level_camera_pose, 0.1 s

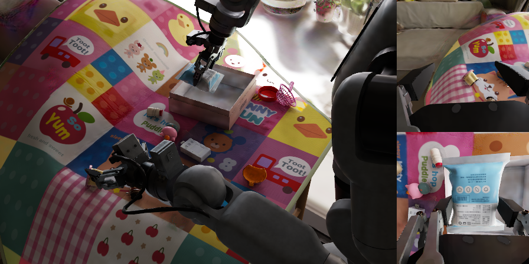R 7 855 1197, -30 95 6, 48 9 87, 66. L -212 779 792, -74 28 61, 64 -1 77, 98. Camera 959, 0 66 75, 100 0 0
R502714549470595506548509587066 L447695448426528561564499577098

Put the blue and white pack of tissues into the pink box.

R502724551471595508549508587026
